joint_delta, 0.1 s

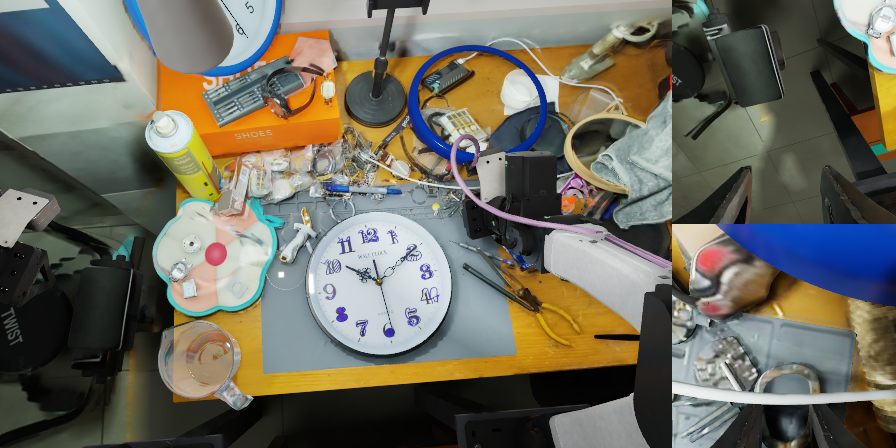R joints 1 103 45 -2 -5 -8, 379 -263 14, 49 9 -87, 18 -98 0, 23. L joints 18 93 85 -82 0 39, 269 376 188, -1 0 -100, -34 -94 0, 35. Camera 146 -1 760, 27 -2 -96, -8 -100 0

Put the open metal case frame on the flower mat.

R499485499484500504495 L500500500500500500499
